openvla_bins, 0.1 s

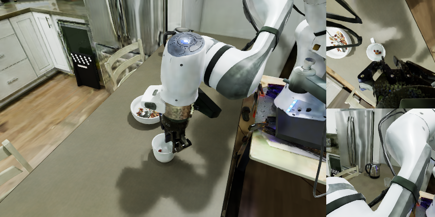R 28 113 608, -4 68 73, 48 65 -58, 39. Camera 620, 0 -74 -67

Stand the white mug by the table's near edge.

128 133 134 128 128 128 115
